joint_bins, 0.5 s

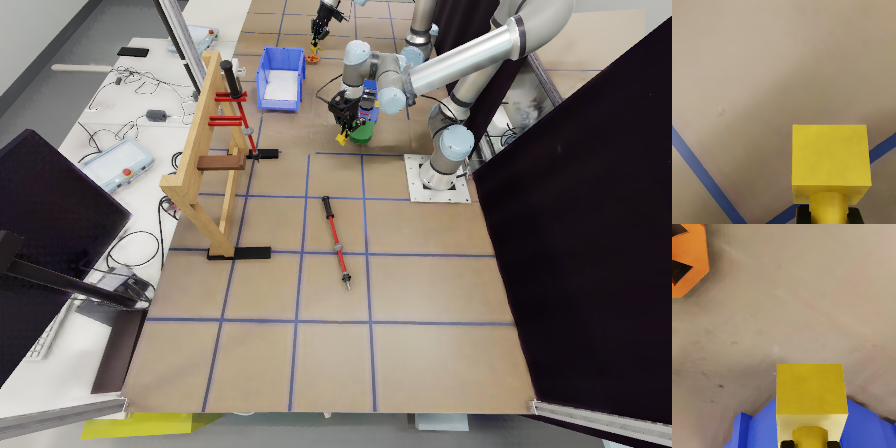R joints 64 -87 126 -145 -64 124, 550 -360 149, 41 30 -87, -57 82 2, 16. L joints -90 -82 -128 -57 94 -53, 398 264 145, 5 7 -100, 80 -60 0, 16. Camera 453 1085 914, -2 -47 -88, -100 -1 3

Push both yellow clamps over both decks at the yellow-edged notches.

131 126 129 124 123 141 0 128 128 128 128 128 128 0
